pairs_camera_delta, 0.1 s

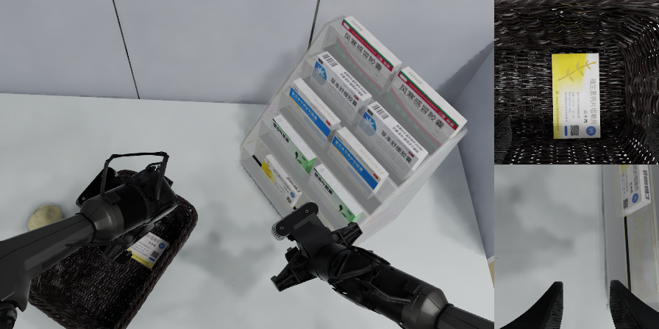R 95 145 785, -22 1 98, 83 -52 20, 35. L -203 109 811, -32 30 90, 51 -74 43, 99. Camera 897, 4 -50 -86

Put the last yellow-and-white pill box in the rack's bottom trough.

R: position x=+0 y=+0 z=+0 rotation rx=+0.0 ry=+0.0 rz=-0.1 grip=+1 | L: position x=-1 y=+1 z=+2 rotation rx=-0.1 ry=+0.2 rz=+0.1 grip=+1
